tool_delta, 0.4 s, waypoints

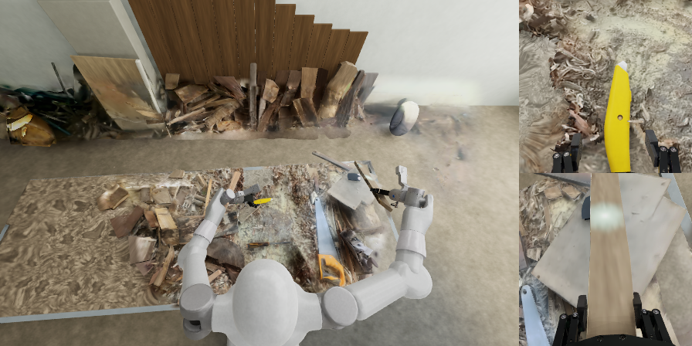R 635 1080 458, -7 86 50, 96 19 -19, 46. L -28 1278 483, 60 76 24, 37 1 -93, 67. Camera 1331, 0 88 47, 100 0 0

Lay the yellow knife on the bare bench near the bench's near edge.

R473511533500500497454 L495506545499500500460
